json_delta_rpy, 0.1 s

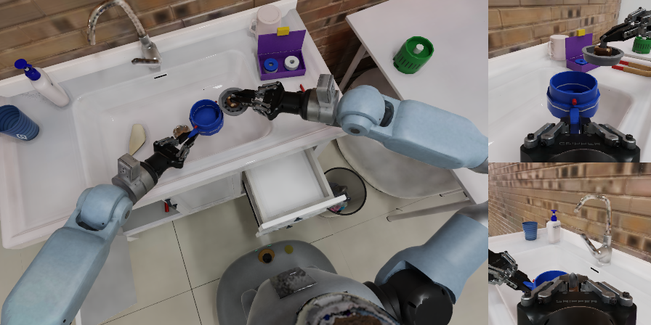R 550 -32 734, 59 76 -29, 79 -61 0, 13. L 533 99 640, 52 -74 -42, -82 -58 0, 14. Camera 201 73 1339, 28 -10 -95, -34 -94 0

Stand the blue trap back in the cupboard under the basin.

{"right": {"position": {"x": -1.8, "y": 0.8, "z": -0.1}, "grip": 0.00}, "left": {"position": {"x": -2.5, "y": -7.0, "z": 0.1}, "rotation": {"roll": 0.0, "pitch": 0.0, "yaw": -0.7}, "grip": 0.00}}
